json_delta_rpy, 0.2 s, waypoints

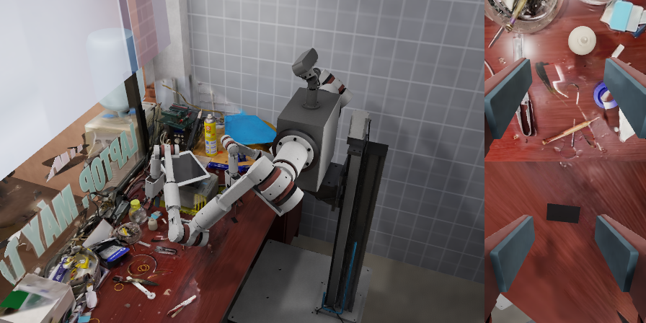R 352 19 70, 0 0 -100, 82 -57 0, 49. L 635 226 133, 18 0 -98, -1 -100 0, 58. Base. Camera -269 1423 1375, 32 -76 -56, -92 -38 0

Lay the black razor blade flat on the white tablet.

{"right": {"position": {"x": 0.1, "y": -0.1, "z": 0.5}, "rotation": {"roll": 0.4, "pitch": 0.3, "yaw": 0.0}, "grip": 0.64}, "left": {"position": {"x": -14.5, "y": 17.7, "z": 14.1}, "rotation": {"roll": 0.1, "pitch": 0.2, "yaw": 0.7}, "grip": 0.75}}
